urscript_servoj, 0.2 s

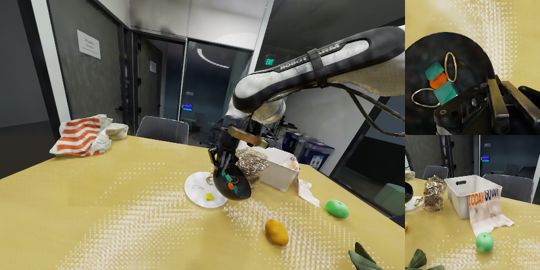R joints 16 12 20 -108 14 113 19, 436 383 177, -27 19 -95, -16 96 23, 6. Camera 87 515 444, 94 -13 -32, -8 -98 17
servoj([0.2794, 0.2040, 0.3447, -1.8799, 0.2417, 1.9645, 0.3258])
rq_move(237)

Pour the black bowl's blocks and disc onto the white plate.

servoj([0.3050, 0.4356, 0.3586, -1.6177, 0.2990, 2.0512, 0.3473])
rq_move(255)
